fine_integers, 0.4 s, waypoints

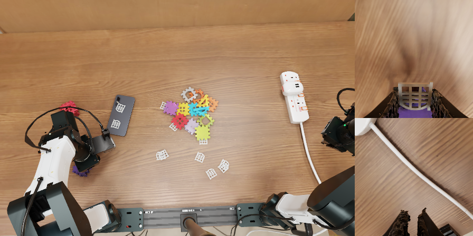R 202 -427 144, -1 1 -100, -67 -75 0, 6. L 203 324 50, 1 1 -100, -89 -46 -1, 27. Camera 33 32 908, 33 0 -94, -4 -100 -1
20215,-42685,14404,-29342,11185,237,573,20313,32388,5040,-26738,16252,-65,2713

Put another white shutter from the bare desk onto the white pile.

20223,-42689,14391,-29340,11196,224,488,21406,39190,5857,-28552,12851,-110,2248
